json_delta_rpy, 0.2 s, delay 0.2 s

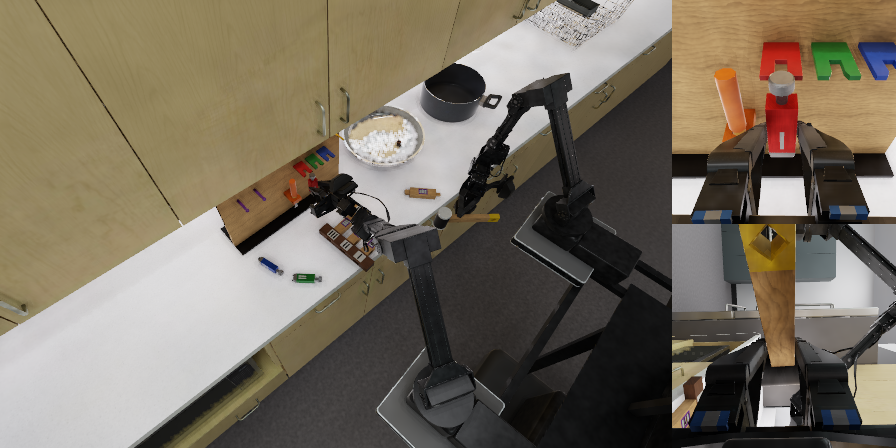R 218 -150 198, -28 96 0, 0 0 100, 22. L 612 32 169, 95 -13 -27, -13 -99 0, 24. Camera 85 525 1132, 35 -39 -86, -75 -67 0

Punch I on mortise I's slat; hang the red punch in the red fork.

{"right": {"grip": 0.11}, "left": {"position": {"x": 1.6, "y": 0.1, "z": 0.2}, "grip": 0.16}}
